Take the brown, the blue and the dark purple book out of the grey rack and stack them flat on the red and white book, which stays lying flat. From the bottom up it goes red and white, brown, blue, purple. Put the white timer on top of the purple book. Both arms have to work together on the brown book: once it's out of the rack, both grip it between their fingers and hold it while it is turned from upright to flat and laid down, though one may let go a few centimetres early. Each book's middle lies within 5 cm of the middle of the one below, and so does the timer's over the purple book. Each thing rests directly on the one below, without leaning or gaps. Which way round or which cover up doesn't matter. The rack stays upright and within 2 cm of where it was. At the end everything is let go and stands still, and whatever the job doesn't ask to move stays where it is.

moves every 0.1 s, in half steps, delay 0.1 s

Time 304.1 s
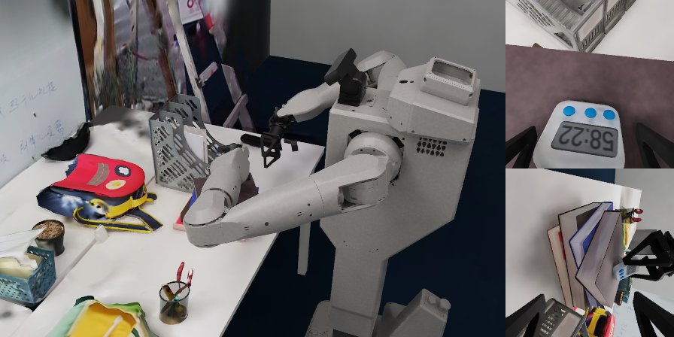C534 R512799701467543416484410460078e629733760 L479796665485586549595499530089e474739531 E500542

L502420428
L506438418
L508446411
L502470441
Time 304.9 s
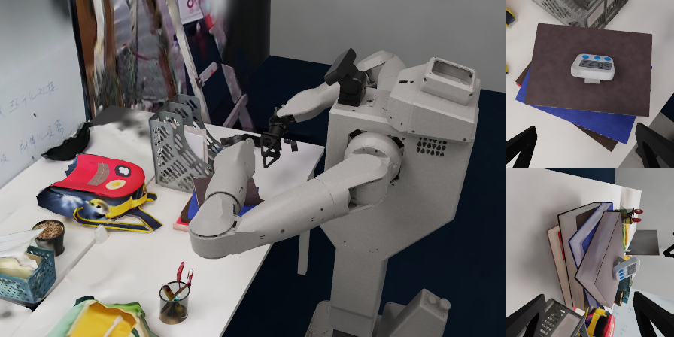C534 R511799701467543416484410460078e629733760 L482778646483585550595501531089e479729511 E500542

hold
hold
hold
hold
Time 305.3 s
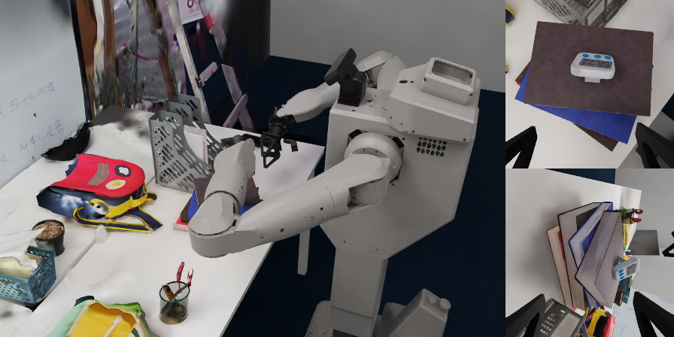C534 R511799701467543416484410460078e629733760 L482778646483585550595501531089e479728511 E500542

hold
hold
hold
hold
hold
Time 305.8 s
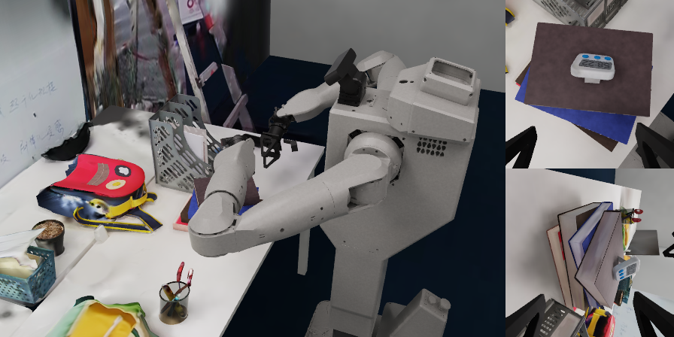C534 R511799701467543416484410460078e629733760 L482778646483585550595501531089e479728511 E500542

hold
hold
hold
hold
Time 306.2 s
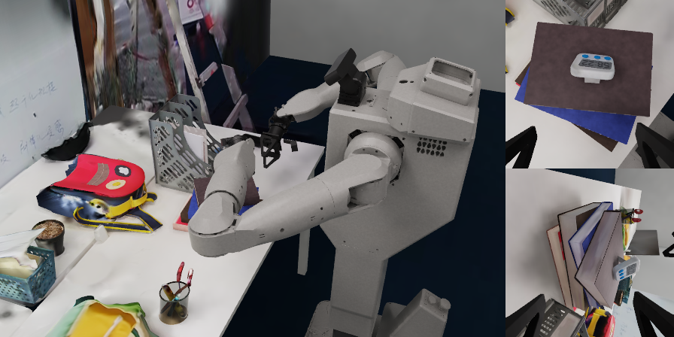C534 R511799701467543416484410460078e629733760 L482778646483585550595501531089e479728511 E500542

hold
hold
hold
hold
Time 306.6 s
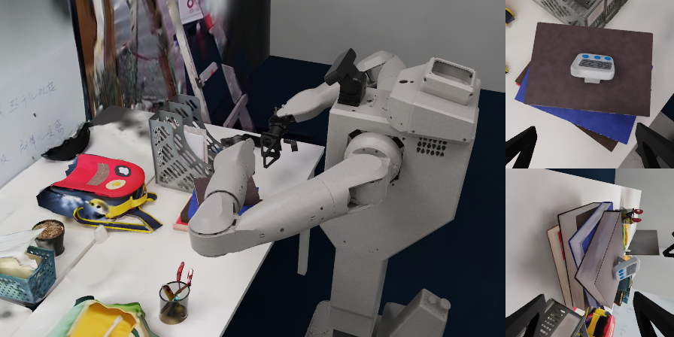C534 R511799701467543416484410460078e629733760 L482778646483585550595501531089e479728511 E500542

done
